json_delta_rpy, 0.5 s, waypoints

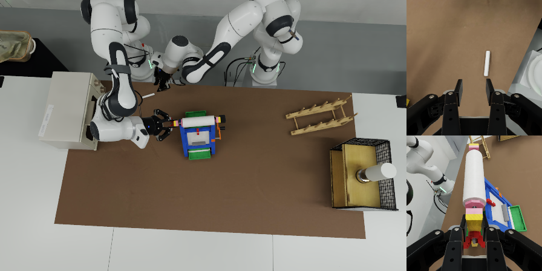R 510 -102 322, -31 73 -60, 93 11 -35, 25. L 246 -225 128, 23 -43 -87, -89 -45 -1, 39. Camera 875 42 1449, -27 -1 -96, -4 100 0

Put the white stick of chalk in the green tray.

{"right": {"position": {"x": 0.1, "y": 0.0, "z": 0.0}, "rotation": {"roll": -0.1, "pitch": 0.0, "yaw": -0.1}, "grip": 0.00}, "left": {"position": {"x": -15.8, "y": -39.7, "z": -71.3}, "rotation": {"roll": -1.0, "pitch": 0.2, "yaw": -6.8}, "grip": 0.44}}
